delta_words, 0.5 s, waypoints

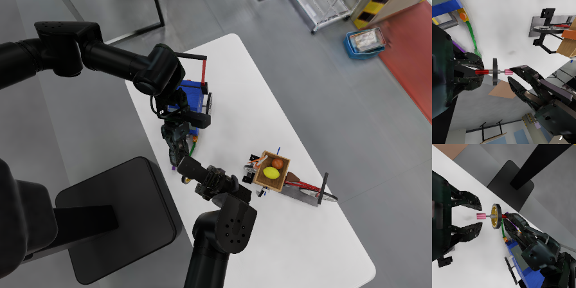R -47 747 63, -32 93 19, 50 -1 87, 37. L -129 766 115, 4 68 -73, -46 -63 -62, 16. Camera 899, 0 97 24, 100 0 0

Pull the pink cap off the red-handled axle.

R left 2 down 6 tipaway 0 close 4 L left 1 away 1 tipaway 1 tipright 1 close 16
